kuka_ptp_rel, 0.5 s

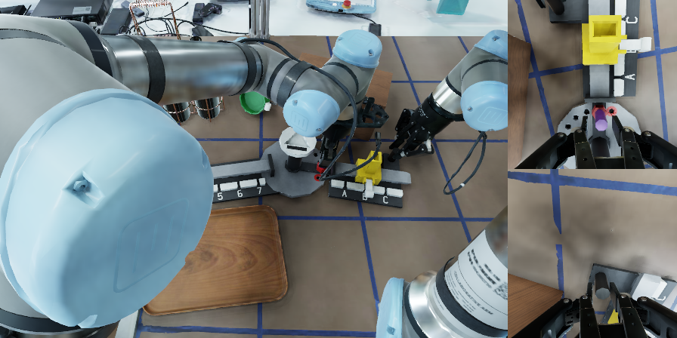R joints 69 -77 122 -129 -77 63, 481 -353 47, -3 26 -97, -100 -10 0, 28. L joints -129 -125 -86 -59 90 62, 446 -159 68, 0 0 -100, -99 17 0, 39. Camera 4 6 702, 54 1 -84, 1 -100 -1

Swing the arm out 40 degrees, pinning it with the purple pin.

R: PTP_REL {A1 -0.04, A2 -0.08, A3 0.03, A4 -0.02, A5 0.01, A6 -0.07}
R: GRIP(22.5)
L: PTP_REL {A1 -0.21, A2 0.19, A3 -0.20, A4 0.35, A5 0.43, A6 -0.16}
L: GRIP(0.2)
